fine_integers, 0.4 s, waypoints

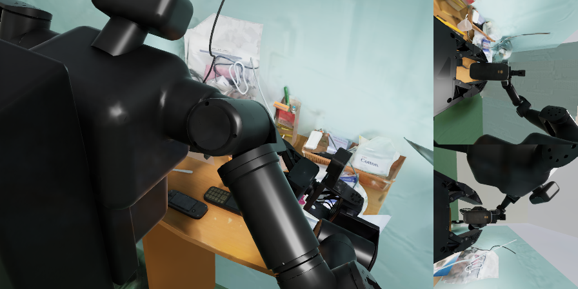R 226 -141 274, 1 96 29, 100 -1 -1, 74. L 228 -52 242, -1 -96 -27, -100 1 -1, 56. Camera -557 -549 1035, 64 40 -65, 53 -85 0
22577,-14089,27420,-10064,-9810,-13345,7410,22752,-5161,24174,13929,-14172,10686,5575

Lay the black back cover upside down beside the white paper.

22917,-12479,28337,-9075,-8939,-13819,7320,22922,-5766,26235,13236,-13319,11256,4238
